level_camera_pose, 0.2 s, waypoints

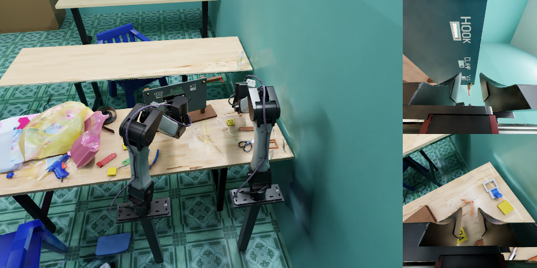R 214 895 1082, 22 46 86, 95 10 -30, 41. L -110 751 987, -35 0 94, 0 -100 0, 48. Camera 974, 0 72 70, 100 0 0
R554724521522546586595510470041 L473688497465500594500400500048

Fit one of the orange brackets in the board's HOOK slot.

R554725519525549584594507468041 L473688497466500594500400500047
